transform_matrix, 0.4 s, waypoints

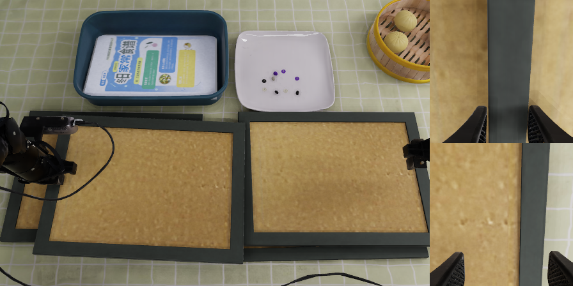R 316 -412 110, 8 1 -100, 2 -100 -1, 54. L 281 328 67, 6 -5 -100, -2 -100 5, 26. Camera 3 -7 866, 41 1 -91, 2 -100 0
right matrix: 0.997 0.017 0.076 0.316 0.016 -1.000 0.013 -0.412 0.076 -0.012 -0.997 0.110; gripper: 0.054
left matrix: 0.998 -0.019 0.061 0.281 -0.016 -0.999 -0.048 0.328 0.062 0.047 -0.997 0.067; gripper: 0.026

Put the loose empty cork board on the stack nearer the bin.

right matrix: 0.997 0.017 0.078 0.316 0.016 -1.000 0.013 -0.412 0.078 -0.012 -0.997 0.110
left matrix: 0.995 0.001 0.096 0.287 0.008 -0.997 -0.072 0.393 0.095 0.072 -0.993 0.076; gripper: 0.000
